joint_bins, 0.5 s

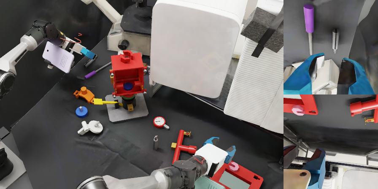R joints -24 79 -44 57 20 -120, 433 -400 147, 78 -7 -62, 0 99 -10, 41. L joints 9 121 -109 -6 58 -31, 586 300 73, 53 -3 -85, 5 100 -1, 34. Camera -191 -482 1119, 53 34 -78, 54 -84 0

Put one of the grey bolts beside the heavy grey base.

128 128 128 128 128 128 79 128 137 119 133 129 120 66
